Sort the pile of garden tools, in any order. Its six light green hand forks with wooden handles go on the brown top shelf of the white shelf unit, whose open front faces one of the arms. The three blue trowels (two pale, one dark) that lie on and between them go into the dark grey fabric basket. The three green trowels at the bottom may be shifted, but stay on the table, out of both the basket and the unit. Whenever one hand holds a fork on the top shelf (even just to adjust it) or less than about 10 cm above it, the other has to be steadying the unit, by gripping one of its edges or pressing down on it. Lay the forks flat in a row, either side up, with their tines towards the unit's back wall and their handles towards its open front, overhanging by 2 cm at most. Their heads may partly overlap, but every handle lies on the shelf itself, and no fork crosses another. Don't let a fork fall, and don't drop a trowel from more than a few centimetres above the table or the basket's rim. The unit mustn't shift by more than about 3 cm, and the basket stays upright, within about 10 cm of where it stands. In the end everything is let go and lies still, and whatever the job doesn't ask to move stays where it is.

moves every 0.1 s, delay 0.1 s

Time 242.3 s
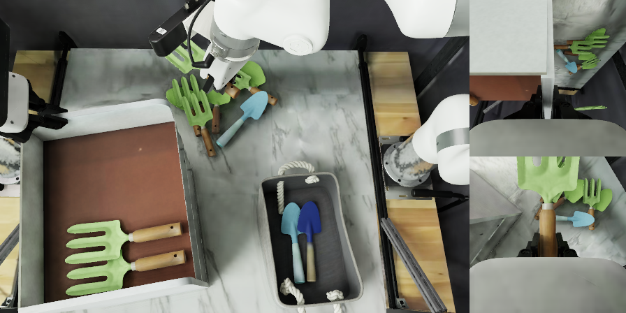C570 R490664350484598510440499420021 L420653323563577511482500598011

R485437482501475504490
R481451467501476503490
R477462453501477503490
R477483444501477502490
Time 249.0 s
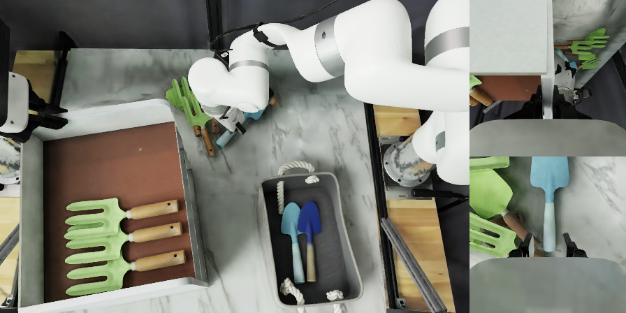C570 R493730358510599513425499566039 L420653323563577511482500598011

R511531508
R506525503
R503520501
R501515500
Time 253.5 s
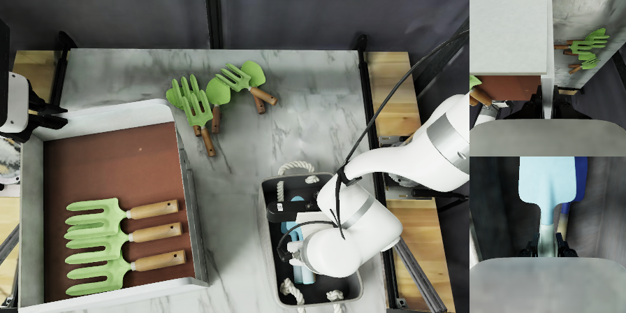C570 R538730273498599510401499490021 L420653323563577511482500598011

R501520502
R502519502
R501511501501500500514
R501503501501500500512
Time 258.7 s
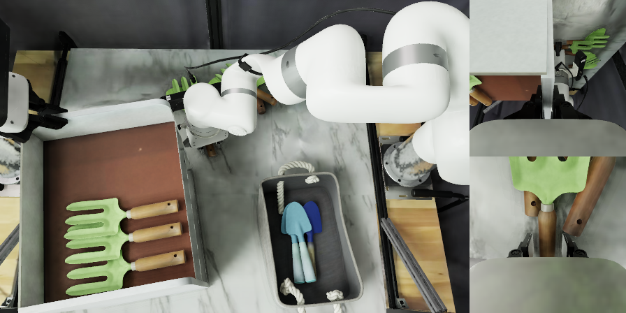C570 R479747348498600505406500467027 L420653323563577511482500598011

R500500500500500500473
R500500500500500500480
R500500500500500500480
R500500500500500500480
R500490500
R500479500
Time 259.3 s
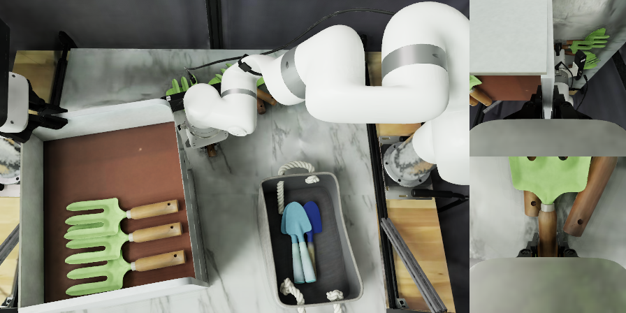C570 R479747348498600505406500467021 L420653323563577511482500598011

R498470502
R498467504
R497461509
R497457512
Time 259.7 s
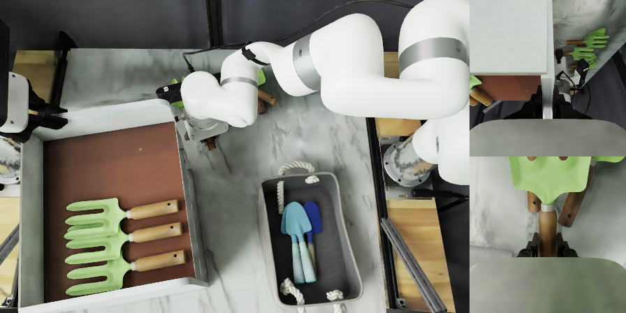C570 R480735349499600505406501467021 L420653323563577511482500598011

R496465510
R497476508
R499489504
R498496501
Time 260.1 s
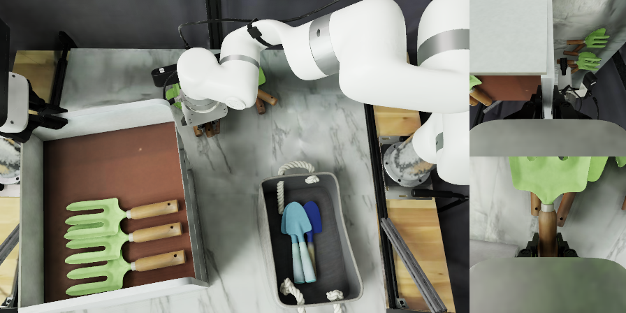C570 R479722353498600505406500467021 L420653323563577511482500598011

hold
hold
R502491505500498500490
R503483509500495500490
R504466518500491501490
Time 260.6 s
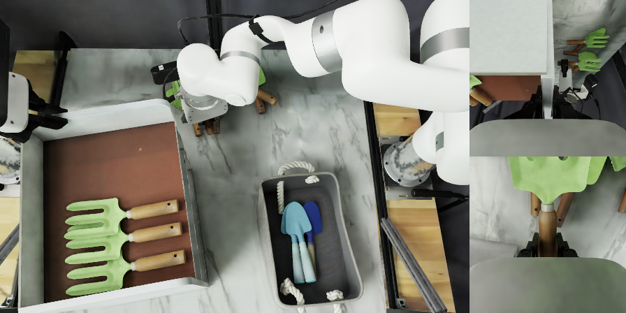C570 R480720354498600505407500464021 L420653323563577511482500598011

R506454524500488501490
R505444529500487502490
R506442530500485502490
R506440531501485502490
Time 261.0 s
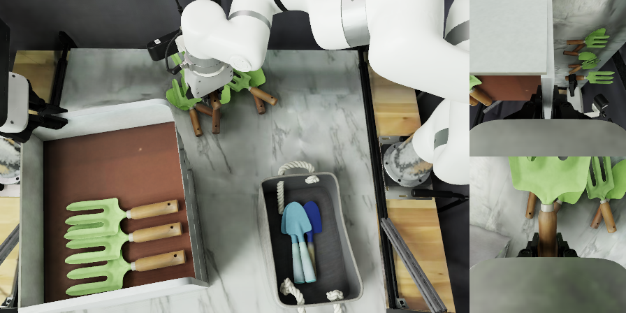C570 R483701364498600504416501445021 L420653323563577511482500598011

R506440531501486502490
R505439529500485502490
R505437527500484502490
R502435511501480503490
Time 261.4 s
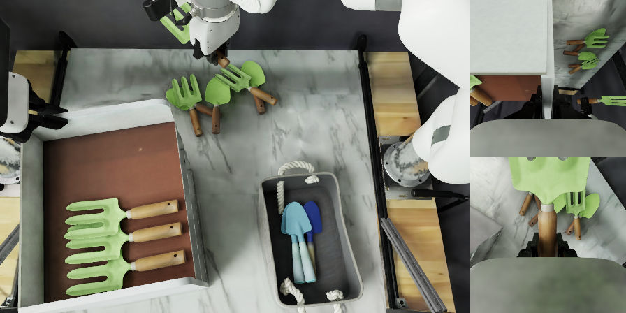C570 R487677376497600503433500426021 L420653323563577511482500598011

R500434496501477503490
R495445473501478503490
R490456455501479503490
R490470443500480502490
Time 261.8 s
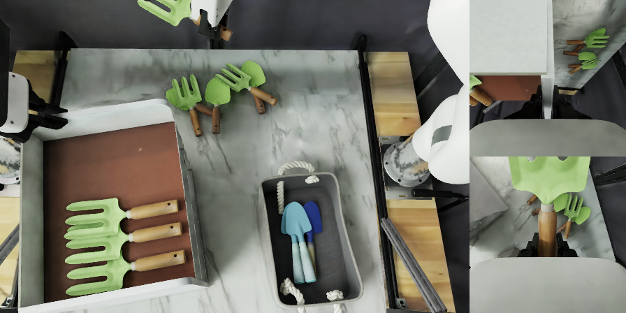C570 R487653370493600502462499407021 L420653323563577511482500598011

R488478440500483502490
R490483439501483501490
R489483439501483501490
R489483438500484501490
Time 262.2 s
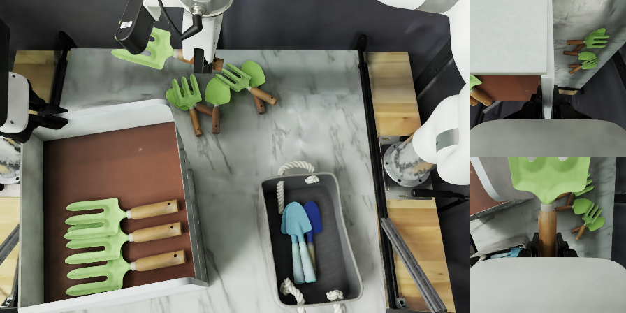C570 R483644344492600501488500401021 L420653323563577511482500598011

R488484438500484501490
R486491439500483501490
R482499440500483502490
R478517449500491501490
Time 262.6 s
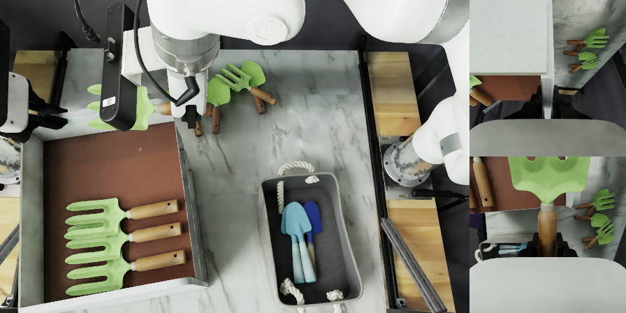C570 R478640317491600498514500401021 L420653323563577511482500598011

R475531457
R477538466499500499490
R478538472
R483533484
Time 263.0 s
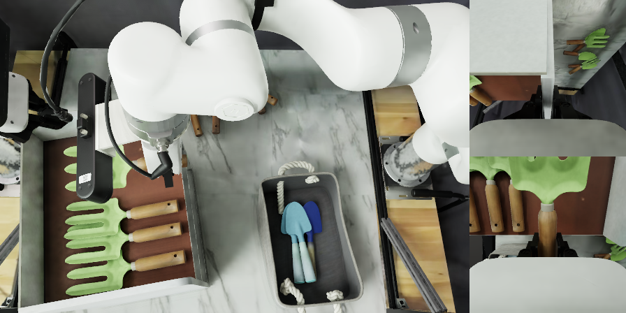C570 R468652300490599497518499402021 L420653323563577511482500598011

R487529491
R492521496
R495519498
R497514500
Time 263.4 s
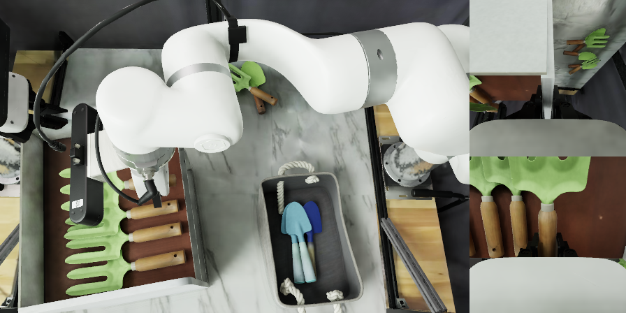C570 R463663296490599497518499402021 L420653323563577511482500598011

R500513500
R501507500500500499514
R501502500500499499511
R499500500500499500509
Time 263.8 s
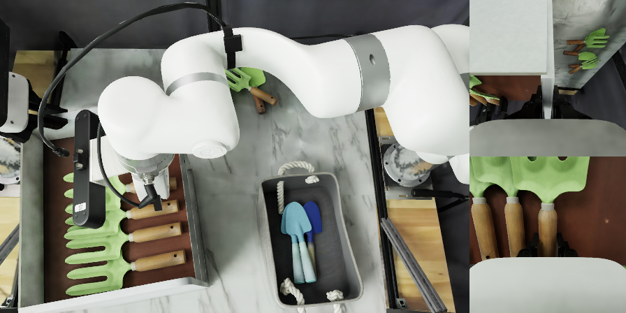C570 R463667296491600497519499402030 L420653323563577511482500598011

hold
hold
hold
hold
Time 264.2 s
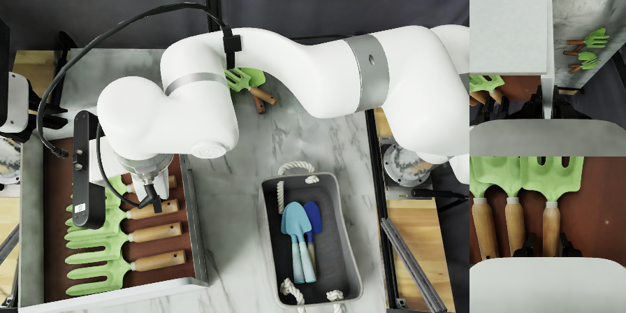C570 R463666296491600497519499402031 L420653323563577511482500598011

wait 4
R501489500
R501477500
R504466508500504502500
R509463516500507502500
R520464531500512502500
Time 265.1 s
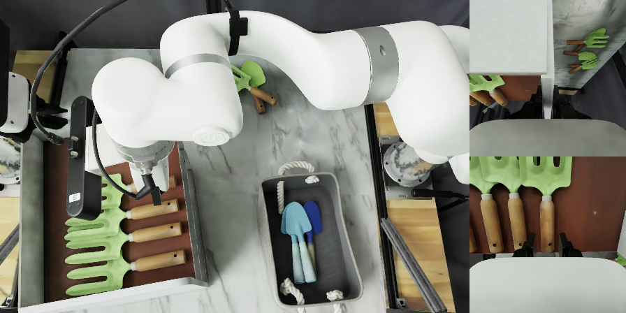C570 R465657299491600498515499401031 L420653323563577511482500598011

R528468542501516502500
R534478549501517501500
R533488551500518501500
R528510551501521500511
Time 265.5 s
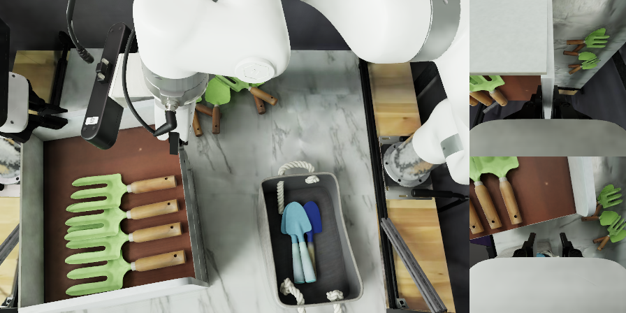C570 R476645317488599501490500400031 L420653323563577511482500598011

R522528548501524501511
R518546543501521499508
R515552540501518499500
R514555538501518499500
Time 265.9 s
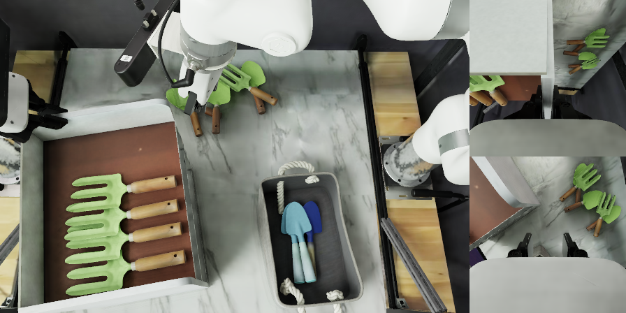C570 R483660339487599507455500411042 L420653323563577511482500598011

R514554538501518499500
R511556536501519500500
R509557534501520500500
R504559528500521499500
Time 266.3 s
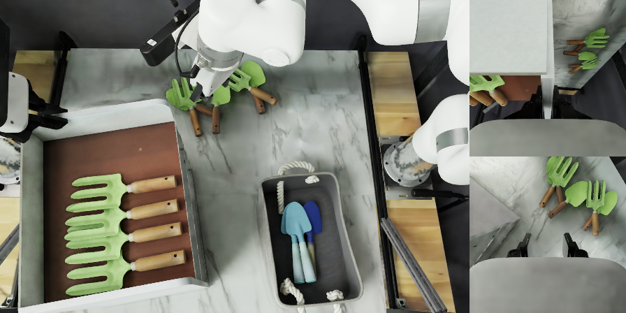C570 R486679353487598512433500426042 L420653323563577511482500598011

R498561523500523499500
R488562514501520499500
R481562507501517499500
R475557498500515500500
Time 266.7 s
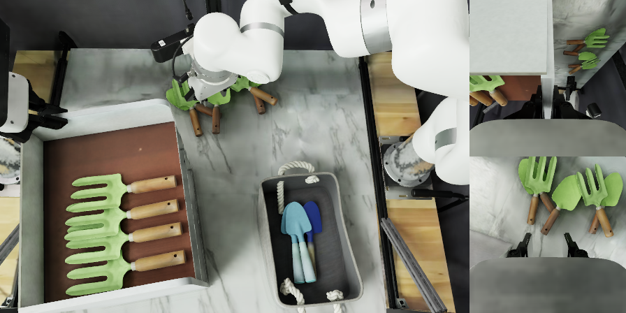C570 R482704362491598517412500452042 L420653323563577511482500598011

R471551492500515500500
R478534492500510500500
R485521493500505500500
R491508496
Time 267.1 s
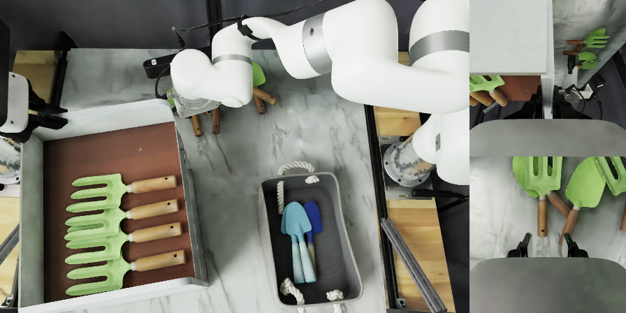C570 R473722360494598518405500469042 L420653323563577511482500598011

R497502498
hold
hold
hold
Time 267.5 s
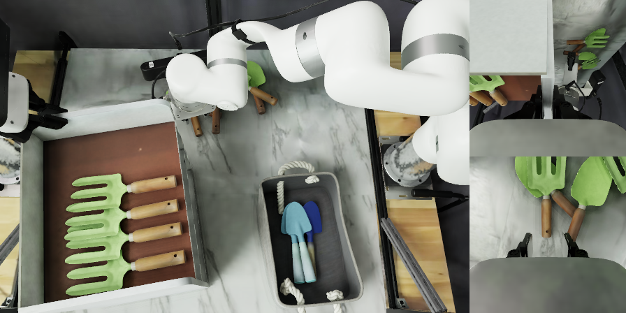C570 R471724359494598518404500470042 L420653323563577511482500598011

hold
R498508504
R497517509
R497529515
R494534518
R497534513
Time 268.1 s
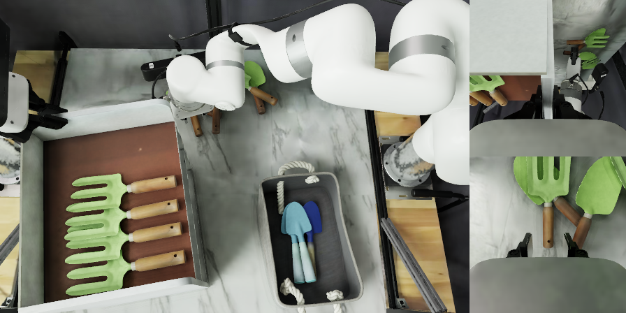C570 R469732364494598518405499470042 L420653323563577511482500598011

R499530506
R500523502
R501519501
R500514501
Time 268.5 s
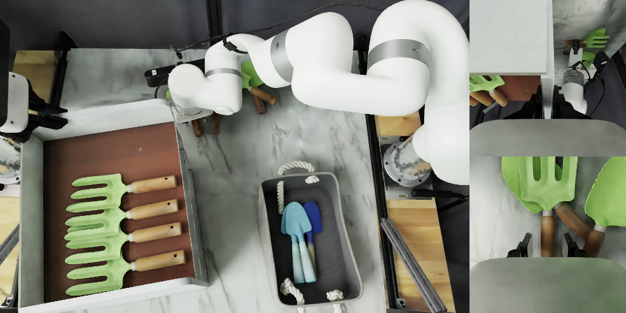C570 R468743366494598518405500470042 L420653323563577511482500598011

R501513501
R500507501500500500460
R500503500500500500460
R499500500500500500471
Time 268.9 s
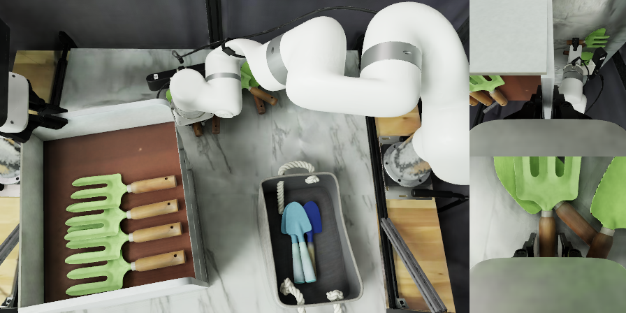C570 R468747366494598518404500470025 L420653323563577511482500598011

R500500500500500500480
R500500500500500500480
R500500500500500500480
R500490500
R500480500
R499470498
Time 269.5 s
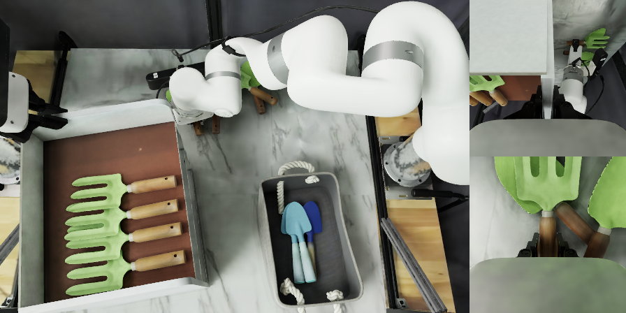C570 R469744366495598518404501470021 L420653323563577511482500598011

R501467496
R501461492
R502458489
R501467490
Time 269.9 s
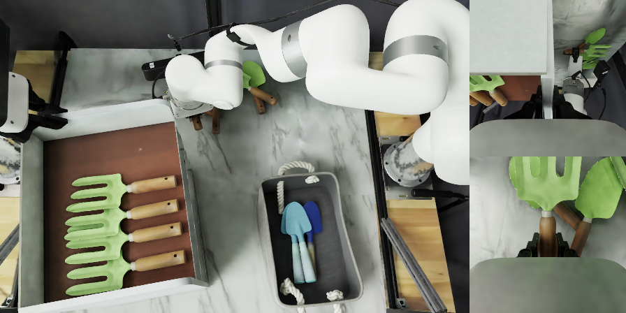C570 R470730364495598518404501471021 L420653323563577511482500598011

R501477493
R501490497
R499497499
hold
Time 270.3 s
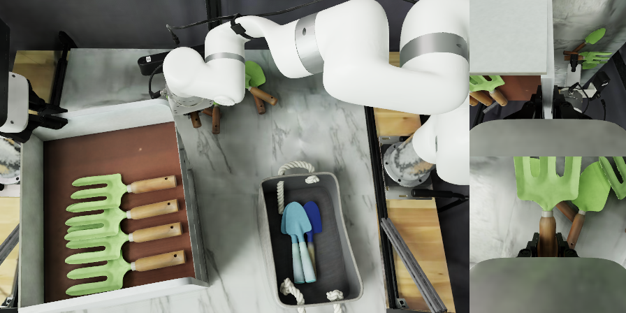C570 R470722361494598518404500470021 L420653323563577511482500598011

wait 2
R500491501500498500490
R500482502500495500490
R498462505500491501490
R498449507500488500490
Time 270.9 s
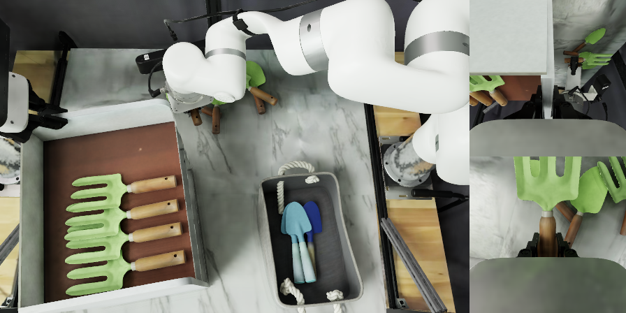C570 R470717362494598518407501464021 L420653323563577511482500598011

R495437508500486501490
R495434508500485502490
R495431508500485502490
R496432508500485501490
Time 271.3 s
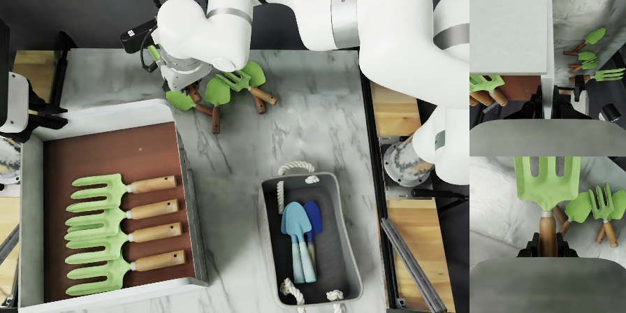C570 R470692365492598515418502443021 L420653323563577511482500598011

R495431509500485502490
R495431509500485502490
R496431502500483502490
R496432496500481502490
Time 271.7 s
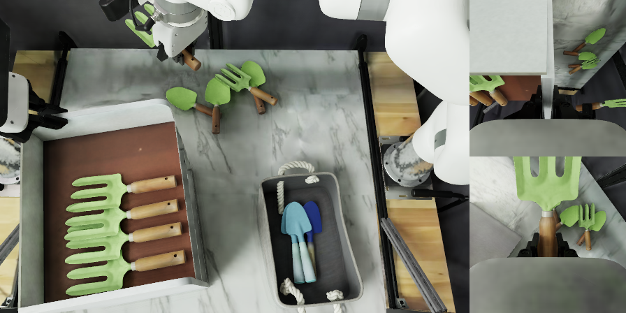C570 R470664367489599512435502424021 L420653323563577511482500598011

R497439479500479502490
R498446465500478502490
R501462450500479501490
R502476442500481502490
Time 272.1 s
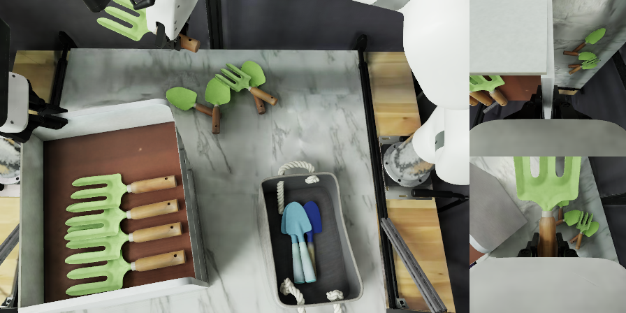C570 R470641356485599507463501407021 L420653323563577511482500598011

R505489437500482501490
R506495437500483500490
R506499436499483499490
R507499436499484499490
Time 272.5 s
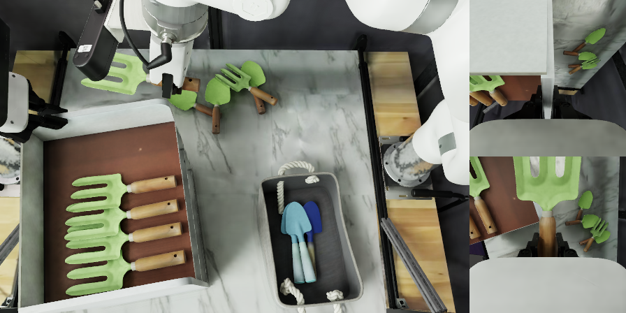C570 R472637329483599502490501401021 L420653323563577511482500598011

R505501438500482500490
R502503440500479500490
R487523465500487499490
R473540488500497500490
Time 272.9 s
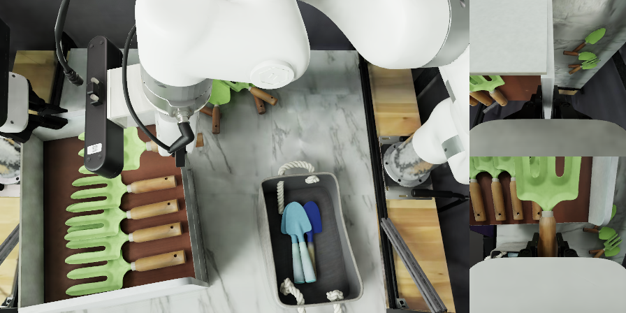C570 R473638304483599497517500401021 L420653323563577511482500598011

R473546506
R475542516
R480535513
R486530505
